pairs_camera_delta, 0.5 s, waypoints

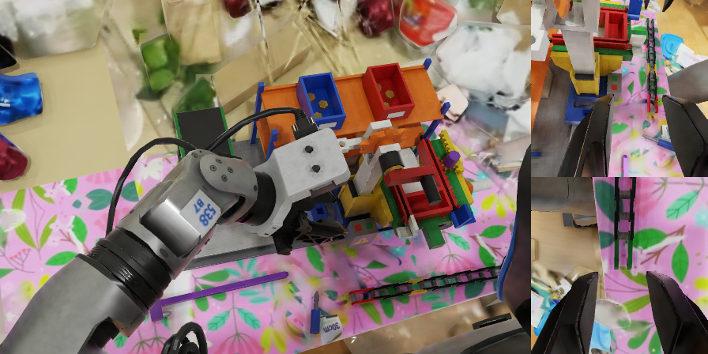R 317 102 740, -35 46 82, -22 -89 40, 34. L 69 38 625, 73 18 66, 25 82 -51, 35. Camera 715, 10 -45 -89

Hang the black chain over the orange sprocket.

R: position x=+0 y=+0 z=+0 rotation rx=+0.1 ry=+0.1 rz=-0.1 grip=+1 | L: position x=+4 y=+32 z=+17 rotation rx=-1.5 ry=-8.0 rz=+4.9 grip=+1
